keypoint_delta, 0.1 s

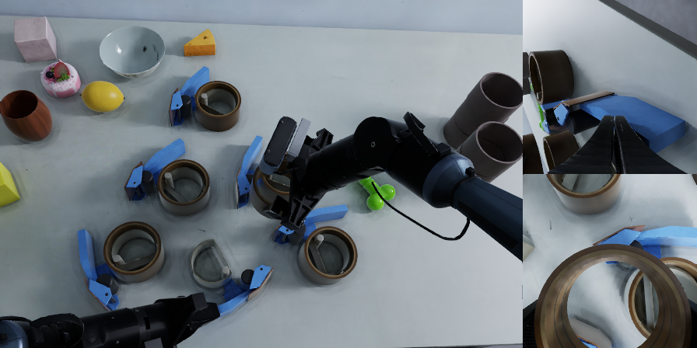R 82 594 291, -44 88 18, 37 0 93, 87. L -22 654 106, 76 58 29, -54 81 -21, 1. Camera 704, 8 88 46, 100 -9 0

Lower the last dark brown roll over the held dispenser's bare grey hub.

R451493458521498471457497465 L494507497487516495495511498
